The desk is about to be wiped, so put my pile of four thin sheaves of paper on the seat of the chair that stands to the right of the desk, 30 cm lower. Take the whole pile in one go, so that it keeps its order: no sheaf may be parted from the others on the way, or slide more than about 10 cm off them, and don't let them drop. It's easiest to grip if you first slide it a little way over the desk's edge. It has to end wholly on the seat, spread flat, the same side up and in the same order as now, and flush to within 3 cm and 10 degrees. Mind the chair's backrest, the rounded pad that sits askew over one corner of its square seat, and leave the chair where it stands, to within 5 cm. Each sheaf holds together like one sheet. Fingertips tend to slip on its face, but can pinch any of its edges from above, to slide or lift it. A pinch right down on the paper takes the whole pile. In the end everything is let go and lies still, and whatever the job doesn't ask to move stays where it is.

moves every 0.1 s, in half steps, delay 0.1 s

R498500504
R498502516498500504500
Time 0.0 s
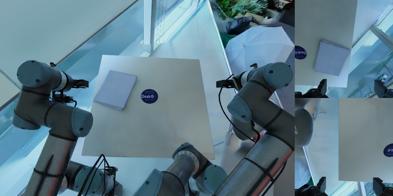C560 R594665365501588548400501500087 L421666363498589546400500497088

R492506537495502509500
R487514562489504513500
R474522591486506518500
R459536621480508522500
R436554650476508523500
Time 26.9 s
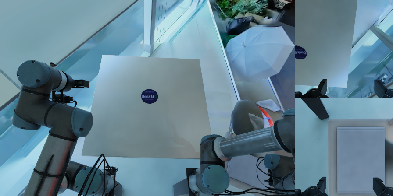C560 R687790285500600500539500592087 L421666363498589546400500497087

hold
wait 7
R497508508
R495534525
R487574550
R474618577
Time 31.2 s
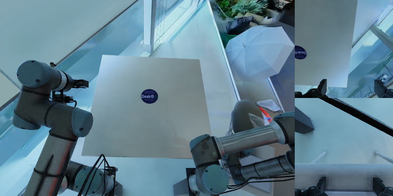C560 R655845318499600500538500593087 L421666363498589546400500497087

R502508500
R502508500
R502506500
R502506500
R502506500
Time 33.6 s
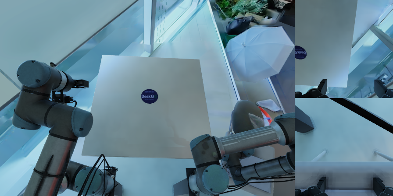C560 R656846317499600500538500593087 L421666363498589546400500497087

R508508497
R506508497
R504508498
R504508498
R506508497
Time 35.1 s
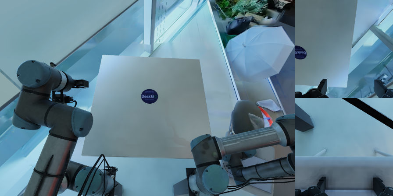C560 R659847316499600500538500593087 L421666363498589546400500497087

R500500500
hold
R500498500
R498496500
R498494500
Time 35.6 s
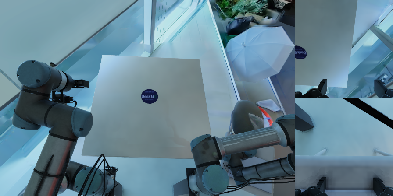C560 R659847316499600500538500593087 L421666363498589546400500497087

R498496500
hold
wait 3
R498490502
R496482502
R498454500
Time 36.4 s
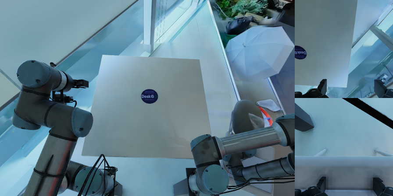C560 R658845316499600500538500593087 L421666363498589546400500497087

R502432498
R516400484
R531374471
R553358450
R568348436
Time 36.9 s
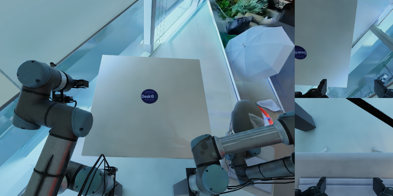C560 R661832314500600500538500593087 L421666363498589546400500497087

R557384446
R564384439
R572382436
R585372429
R594362424
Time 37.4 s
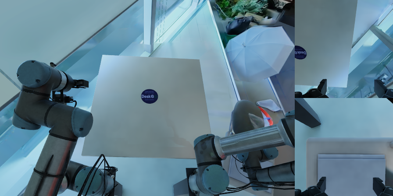C560 R671813305499600500538500593087 L421666363498589546400500497087

R576392440
R576392442
R576392444
R573398448
R569402450
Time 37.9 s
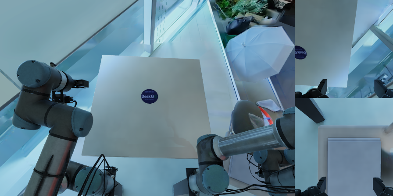C560 R684796296499600500538500593087 L421666363498589546400500497087

R550428464
R532452476
R519474486
R509488493
R506494495
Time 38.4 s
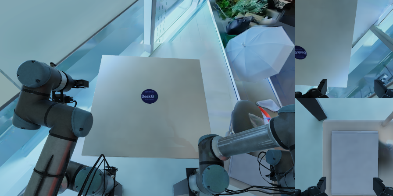C560 R689787292499600500538500593087 L421666363498589546400500497087

R502498498
hold
hold
hold
hold
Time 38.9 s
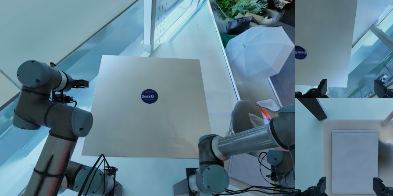C560 R690787291499600500538500593087 L421666363498589546400500497087

hold
hold
hold
hold
hold
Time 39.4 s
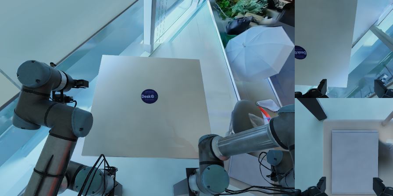C560 R690787291499600500538500593087 L421666363498589546400500497087

hold
hold
hold
hold
hold
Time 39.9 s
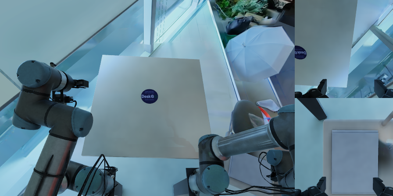C560 R690787291499600500538500593087 L421666363498589546400500497087

done
